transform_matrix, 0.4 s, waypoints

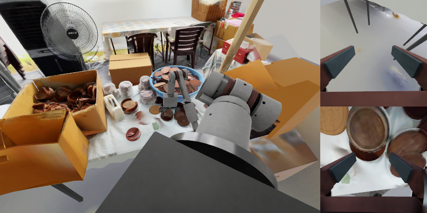R 337 -626 25, 0 -1 -100, -82 -57 0, 75. L 646 397 -81, 75 0 -66, 2 -100 2, 78. Base. Head -60 44. Camera 81 -52 727, 35 -62 -70, -87 -50 0
right matrix: 0.570 -0.821 0.005 0.337 -0.821 -0.570 -0.009 -0.626 0.010 0.001 -1.000 0.025; gripper: 0.075
left matrix: 0.660 0.017 0.751 0.646 0.026 -1.000 0.000 0.397 0.751 0.020 -0.660 -0.081; gripper: 0.078
base: 0.000 0.000 0.000
head: -1.048 0.768

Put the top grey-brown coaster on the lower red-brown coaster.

right matrix: 0.564 -0.826 0.010 0.343 -0.826 -0.564 -0.005 -0.628 0.010 -0.006 -1.000 0.024; gripper: 0.077
left matrix: 0.660 0.018 0.751 0.646 0.028 -1.000 -0.001 0.397 0.751 0.021 -0.660 -0.082
